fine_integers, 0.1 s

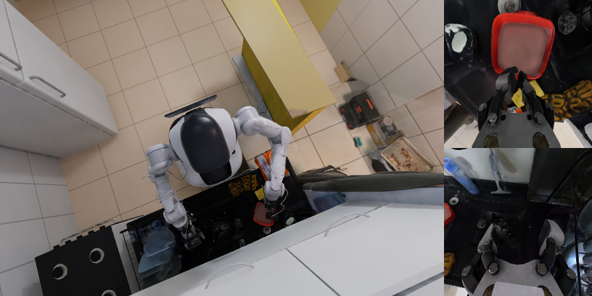R 478 -263 315, 84 12 -53, 15 -99 0, 91. L 468 214 181, 42 -16 -89, -49 -87 -7, 0. Camera 273 -22 1631, -18 8 -98, 39 92 0
47802,-26276,31467,-26828,-1999,-14871,9108,46847,21376,18074,29049,-7847,7123,0

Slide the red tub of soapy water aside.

47802,-26277,31468,-26840,-2014,-14859,8976,47543,19786,17683,28920,-7468,7298,0
